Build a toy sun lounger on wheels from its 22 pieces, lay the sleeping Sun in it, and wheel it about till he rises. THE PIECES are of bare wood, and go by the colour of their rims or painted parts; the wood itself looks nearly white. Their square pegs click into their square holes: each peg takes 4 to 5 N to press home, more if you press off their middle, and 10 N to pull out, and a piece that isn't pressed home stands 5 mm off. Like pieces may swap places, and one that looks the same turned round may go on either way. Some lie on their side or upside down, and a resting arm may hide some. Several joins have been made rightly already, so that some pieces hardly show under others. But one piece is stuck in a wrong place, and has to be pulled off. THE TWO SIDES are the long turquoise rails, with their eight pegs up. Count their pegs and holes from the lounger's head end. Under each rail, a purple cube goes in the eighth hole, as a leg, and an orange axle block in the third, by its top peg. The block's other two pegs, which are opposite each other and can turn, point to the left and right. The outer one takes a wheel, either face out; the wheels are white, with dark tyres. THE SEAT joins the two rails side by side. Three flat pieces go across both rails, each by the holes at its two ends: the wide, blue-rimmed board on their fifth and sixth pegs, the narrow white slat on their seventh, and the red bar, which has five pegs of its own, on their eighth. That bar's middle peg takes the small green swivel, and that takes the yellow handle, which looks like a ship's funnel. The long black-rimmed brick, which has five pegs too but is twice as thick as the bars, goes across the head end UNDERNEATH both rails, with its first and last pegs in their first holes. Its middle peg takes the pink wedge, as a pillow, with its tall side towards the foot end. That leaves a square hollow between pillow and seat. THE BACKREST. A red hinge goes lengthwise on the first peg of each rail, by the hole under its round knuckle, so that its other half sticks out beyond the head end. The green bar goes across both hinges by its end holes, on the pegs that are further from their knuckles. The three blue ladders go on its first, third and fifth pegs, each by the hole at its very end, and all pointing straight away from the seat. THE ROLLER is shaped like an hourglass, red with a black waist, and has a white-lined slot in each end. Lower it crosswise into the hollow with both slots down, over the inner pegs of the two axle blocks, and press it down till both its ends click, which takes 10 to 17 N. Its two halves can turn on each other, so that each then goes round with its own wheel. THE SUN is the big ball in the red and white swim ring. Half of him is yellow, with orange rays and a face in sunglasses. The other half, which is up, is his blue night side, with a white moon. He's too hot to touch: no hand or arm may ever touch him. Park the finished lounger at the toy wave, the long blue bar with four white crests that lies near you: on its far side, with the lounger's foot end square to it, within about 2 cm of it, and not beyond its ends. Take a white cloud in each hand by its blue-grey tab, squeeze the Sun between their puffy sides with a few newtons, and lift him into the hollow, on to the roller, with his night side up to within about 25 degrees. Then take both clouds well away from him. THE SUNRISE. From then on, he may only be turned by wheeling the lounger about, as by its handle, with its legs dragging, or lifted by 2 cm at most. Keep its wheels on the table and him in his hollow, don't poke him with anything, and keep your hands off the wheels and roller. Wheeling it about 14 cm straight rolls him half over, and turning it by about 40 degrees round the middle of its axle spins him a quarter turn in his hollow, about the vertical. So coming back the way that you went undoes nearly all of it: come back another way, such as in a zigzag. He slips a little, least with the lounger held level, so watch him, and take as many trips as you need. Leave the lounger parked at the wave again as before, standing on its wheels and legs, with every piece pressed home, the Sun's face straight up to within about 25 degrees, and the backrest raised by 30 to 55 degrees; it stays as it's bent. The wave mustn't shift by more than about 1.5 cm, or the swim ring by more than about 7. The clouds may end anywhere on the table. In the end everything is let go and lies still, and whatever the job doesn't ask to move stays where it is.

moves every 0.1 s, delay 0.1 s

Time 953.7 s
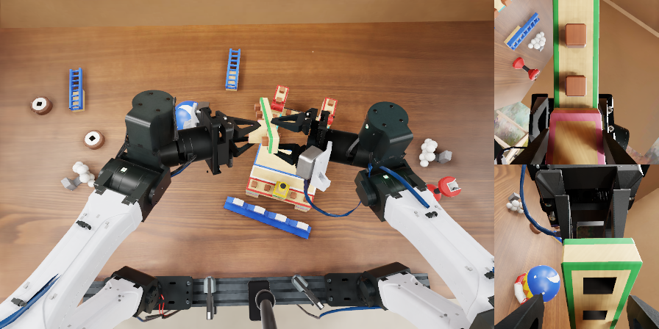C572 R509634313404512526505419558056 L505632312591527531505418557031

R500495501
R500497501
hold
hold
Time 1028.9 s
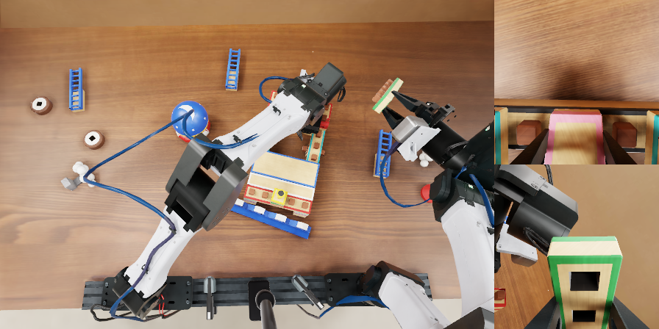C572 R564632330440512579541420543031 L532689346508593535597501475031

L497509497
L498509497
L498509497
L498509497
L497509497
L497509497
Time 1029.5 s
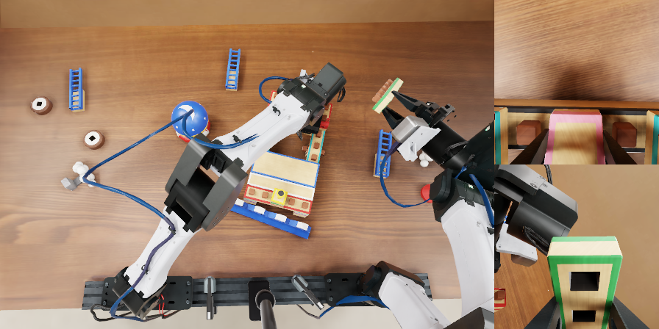C572 R564632330440512579541420543031 L532689346508593535597501475031

L498503499500499501490
L498498500
L498498501500499500514
L499498500500499500506
L499498500500500500505
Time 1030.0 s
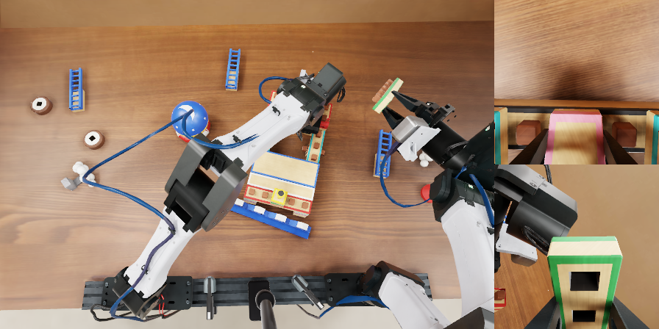C572 R564632330440512579541420543031 L532689346508593535597501476035

L499498500
L499498500
L499498500
L499498500
L499498500
L499498500
L499498500
L500498500
L500498500
L500498500
L500498501
L500498501
L500498500
L500498501
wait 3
L501492499
L502486497
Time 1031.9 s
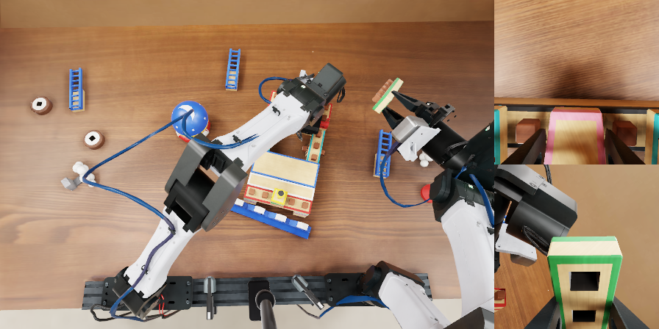C572 R564632330440512579541420543031 L531689345508594534597501476037

L503475498
L503465500503500497500
L501455503504499496500
L497448505505498496500
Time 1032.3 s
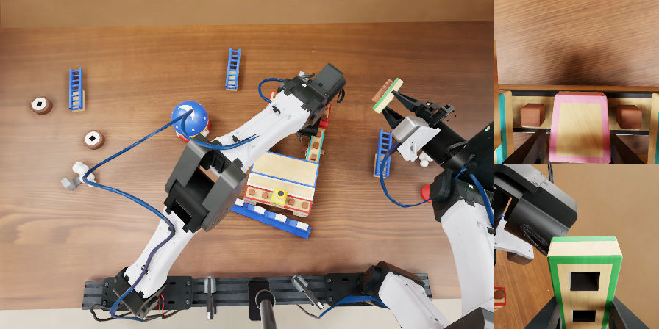C572 R564632330440512579541420543031 L530688343505595531597503475037

R496500502496500503490 L488443512507496495500
R493501505493499506490 L480443518508495494500
R494499505494499505490 L481454518507495495500
R493497508492499507490 L473462518506495496500
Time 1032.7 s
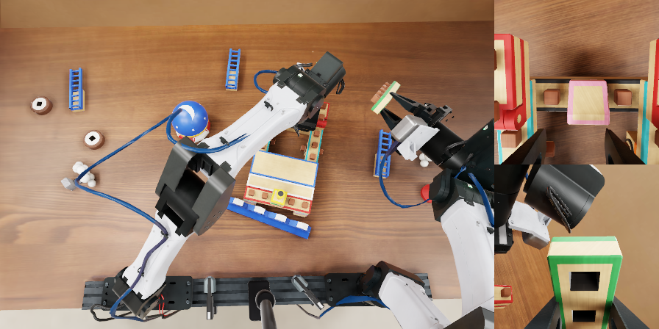C572 R564634330439513578543423547031 L526678343505595532597502477037

R492494510490500509490 L470468515505495497500
R492494512490500509490 L468470512504496497500
R492494512489500510490 L464469512504495497500
R492495512488500510490 L462470510504495497500
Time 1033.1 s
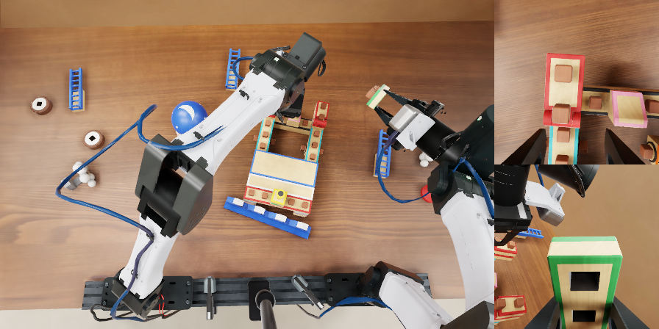C572 R561634333437517576549432555031 L516671348505594534599501483037

R491495511488500510490 L462471509504495497500
R490495511488500510490 L462472507504496497500
R490495511487501510490 L462472506504496496500
R489496511487501510490 L462473504504496496500
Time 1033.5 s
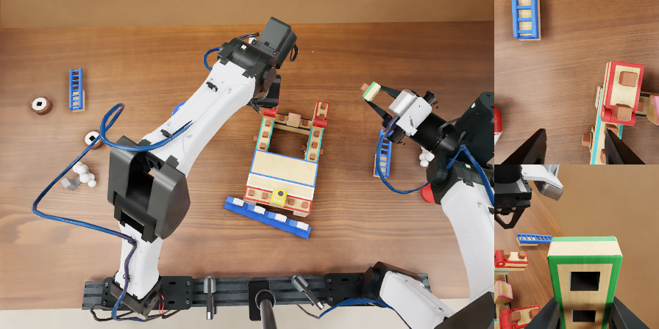C572 R558635335435521573555446564031 L502665350502593536599501490037

R489496511487501510490 L461473502504496496500
R489496510487501509490 L461474500504496496500
R489496510486501509490 L462475499504496497500
R488495510487501509490 L462476497505495497500
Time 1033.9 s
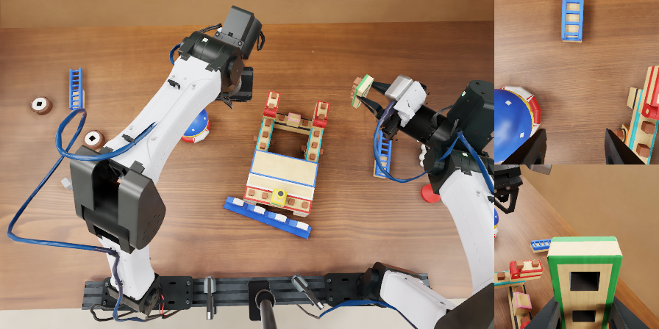C572 R555636337433525570559462571031 L488660350501593537600501496037

R488496510487501509490 L462477495505495497500
R488497510486501509490 L461477494504495497500
R487497509486501509490 L461478493504495497500
R487496509487501508490 L461480490504496497500
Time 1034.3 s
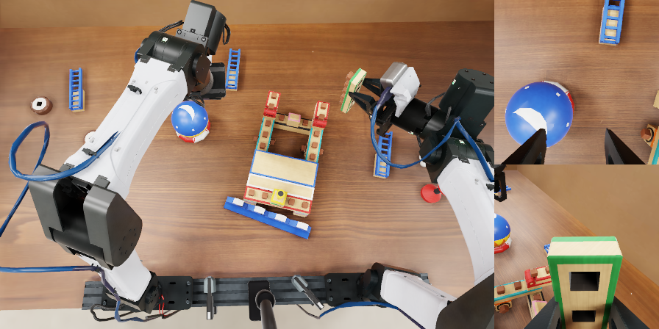C572 R551637339431530566562479575031 L474655349498592540600500503037

R486497508486501508490 L462482488504496497500
R486497508486502508490 L463482487505496497500
R486497508486502507490 L464483486505495498500
R486498508486502507490 L464484484505495498500
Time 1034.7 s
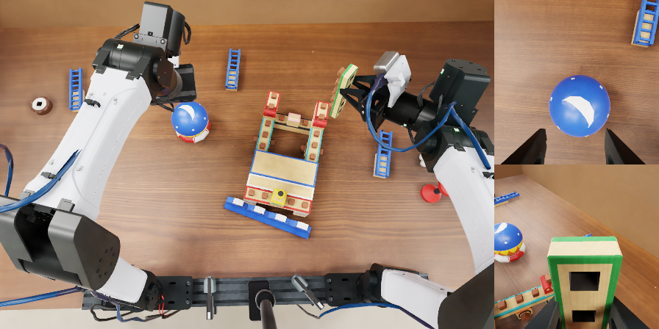C572 R547638340429534561564496577031 L460651344496591541599500510037

R485497508486502507490 L465485482505495498500
R485498507486502507490 L465486480505495498500
R485498506485502507490 L466487479505496498500
R485498506485502506490 L467489478505495499500
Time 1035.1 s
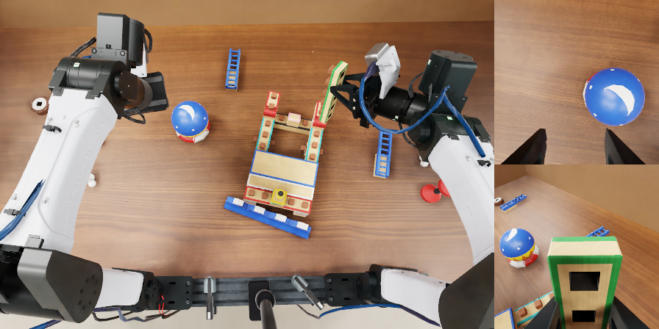C572 R542640342427539556565513575031 L446648338493590543598499518037

R484498506486502506490 L469490477504495499500
R484498506486502506490 L470491475504495499500
R484499504485503506490 L470493473505495499500
R484499504485503505490 L472495471505495499500
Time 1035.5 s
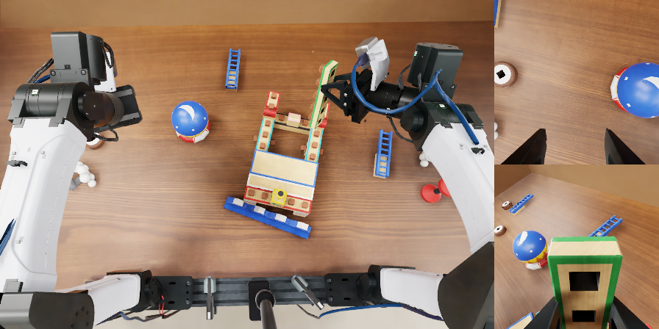C572 R538641342426544550565529570031 L434646329489589544597499526037

R483499504485503505490 L473496471505495500500
R483499504485503505490 L475498470505495500500
R483499503485503505490 L477500469504495500500
R483499503485503504490 L478501468504494500500
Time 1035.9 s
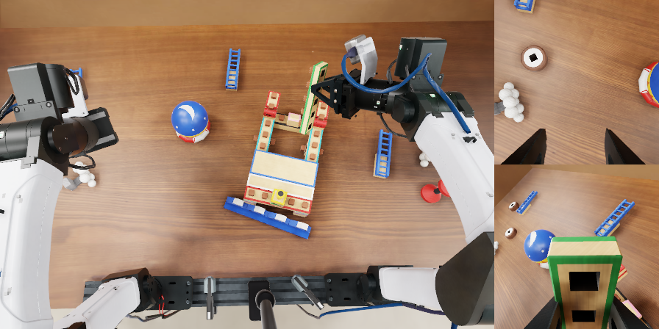C572 R533643342425549544565544562031 L424646318484587546594499534037

R482499503485503504490 L480502468505494501500
R482500502485503503490 L482505467505494501500
R482500501485504503490 L483506466505494501500
R481501501484504503490 L485508466504494501500
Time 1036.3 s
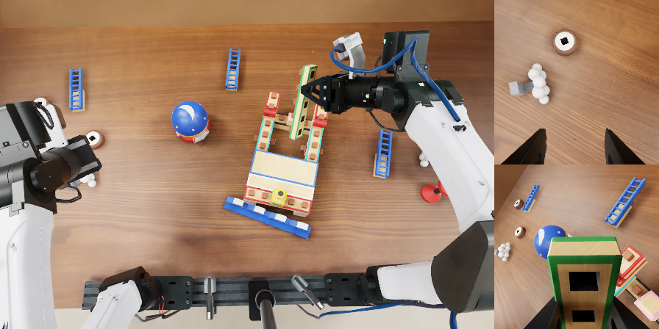C572 R528644341424554537565556552031 L416648305478586547590500544037

R480501500483504503490 L487510466504494502500
R483500501485504502490 L491508475504496502500
R481501499483505502490 L493508479504496502500
R479502498481505501490 L494509481503497501500
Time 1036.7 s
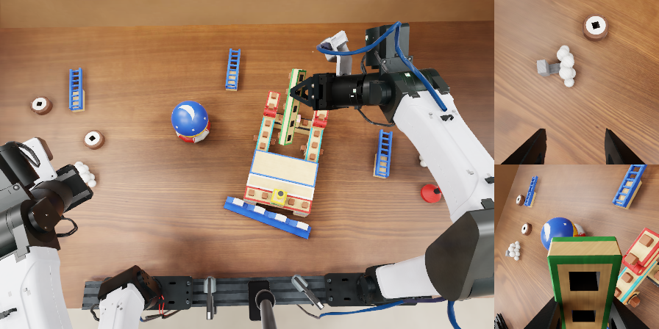C572 R523646340425559529566565538031 L411651293471584546586501552037

R476503495479506501490 L497506488503498500500
R475504495478506500490 L500502497
R476504494478507499490 L502500503
R476504494478508498490 L501500503
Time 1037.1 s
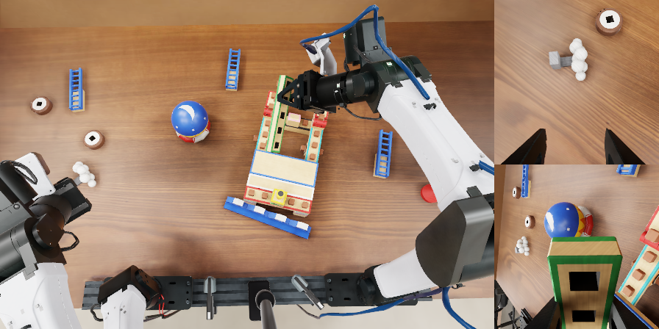C572 R516648337426565518567571518031 L410653288468583546584502555037

R476504492478508497490 L501499503
R476504491478509496490 L501499503
R477504491479509496490 L501499502
R480504491481508496490
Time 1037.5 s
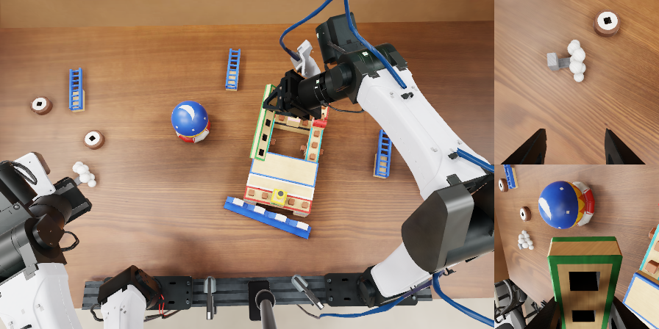C572 R509650333430571506571570496031 L410653289469582547584501554037

R484503494485507496490
R487502495488506496490
R488501496490505497490
R489501496491504497490
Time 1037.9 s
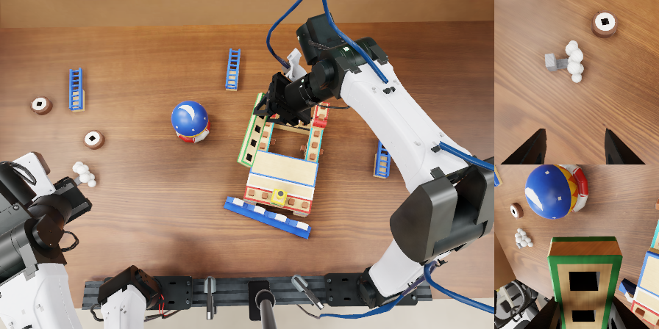C572 R505652329434575498573565480031 L410653289470582548584500554037

R489502496492504497490
R491501498495502498490
R492501497495502498490
R492501497494502498490
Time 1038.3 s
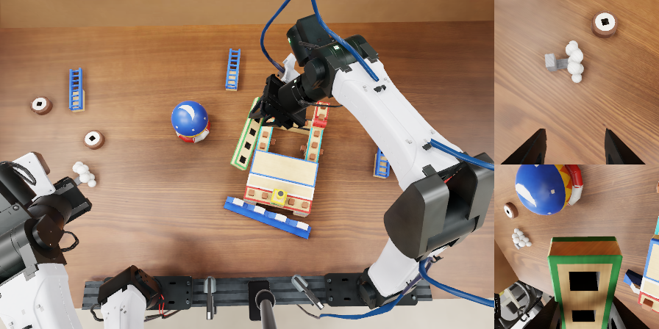C572 R502653328436576494574561472031 L410653289470582548584500554037

R491501496494502498490
R492500498496501498490
R494500500
R495499502
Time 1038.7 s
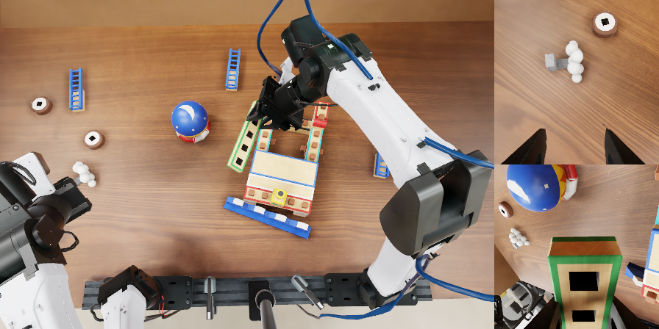C572 R501653326437577491575557467031 L410653289470582548584500554037

R495499501
R496500501
R496499501
R496500500
